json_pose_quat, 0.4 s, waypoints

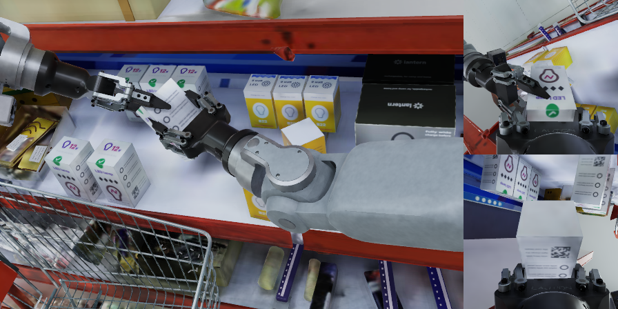R 575 140 238, 57 82 1, -80 56 -19, 61. L 572 146 235, 19 -81 -56, 54 56 -63, 67. Camera -3 -188 705, 68 28 -68, 20 -96 -20
{"right": {"position": [0.575, 0.140, 0.238], "rotation": [0.658, -0.383, 0.591, 0.267], "gripper": 0.061}, "left": {"position": [0.572, 0.146, 0.235], "rotation": [0.211, 0.212, 0.858, -0.418], "gripper": 0.067}}

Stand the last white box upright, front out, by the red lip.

{"right": {"rotation": [0.658, -0.383, 0.590, 0.268], "gripper": 0.056}, "left": {"rotation": [0.211, 0.213, 0.856, -0.421], "gripper": 0.057}}
